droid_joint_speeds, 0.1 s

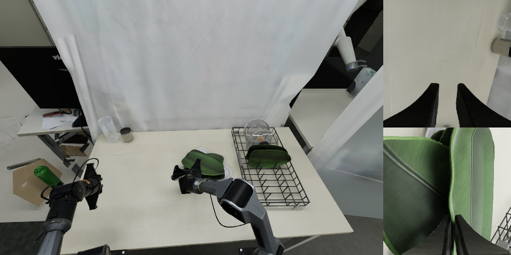R joints 49 122 -72 -63 50 29, 380 -69 85, 65 -27 -71, 65 -27 71, 5. L joints 12 53 -41 -5 46 -85, 243 346 237, 57 11 -81, 80 14 58, 19. Camera -98 -7 913, 70 -3 -72, -2 -100 3

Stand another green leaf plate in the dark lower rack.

[-0.07, -0.26, -0.22, 0.28, 0.21, -0.54, 1.00, 0.00, 0.00, 0.00, 0.00, 0.00, 0.00, 0.81]
